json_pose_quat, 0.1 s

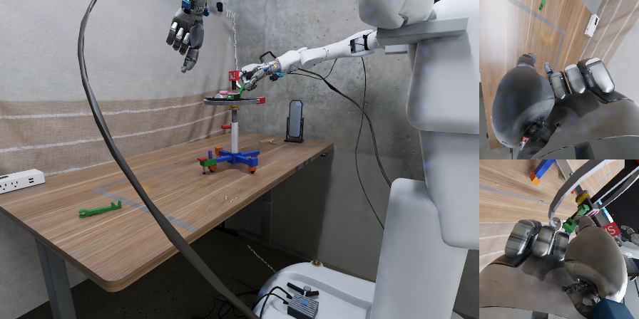R 569 -64 325, -8 68 -73, -100 -9 2, 8, tips -44 -153 230, -43 -166 229, -20 -142 134, 1 -143 131, 21 -149 123. L 544 303 381, 4 48 -87, 92 -36 -16, 23, tips -64 149 218, -64 181 219, -32 149 122, -11 151 120, 9 157 112. Camera -16 916 329, 50 -82 -27, -85 -52 0
{"right": {"position": [0.569, -0.064, 0.325], "rotation": [0.243, -0.685, 0.627, 0.280], "gripper": 0.008, "thumb": [-0.044, -0.153, 0.230], "index": [-0.043, -0.166, 0.229], "middle": [-0.020, -0.142, 0.134], "ring": [0.001, -0.143, 0.131], "little": [0.021, -0.149, 0.123]}, "left": {"position": [0.544, 0.303, 0.381], "rotation": [0.197, -0.811, -0.529, -0.155], "gripper": 0.023, "thumb": [-0.064, 0.149, 0.218], "index": [-0.064, 0.181, 0.219], "middle": [-0.032, 0.149, 0.122], "ring": [-0.011, 0.151, 0.120], "little": [0.009, 0.157, 0.112]}}

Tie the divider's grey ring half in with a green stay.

{"right": {"position": [0.573, -0.071, 0.319], "rotation": [0.276, -0.666, 0.620, 0.309], "gripper": 0.000}, "left": {"gripper": 0.025, "index": [-0.063, 0.181, 0.219]}}
